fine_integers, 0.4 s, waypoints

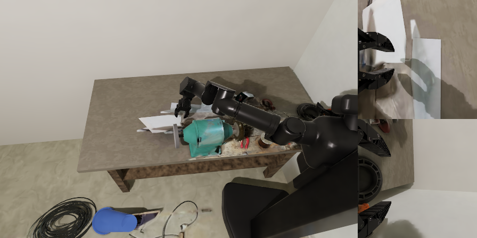R 484 -217 165, 95 17 -26, 17 -98 0, 105. L 338 720 43, 7 17 -98, 9 -98 -16, 43. Camera -526 619 1206, 58 8 -81, 13 -99 0
48379,-21683,16539,-24033,-2141,-18442,10520,33800,71990,4321,-29679,-1317,-1171,4308

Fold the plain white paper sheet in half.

48379,-21683,16539,-24033,-2141,-18442,10520,33720,71849,1389,-29670,-1308,-1133,4246
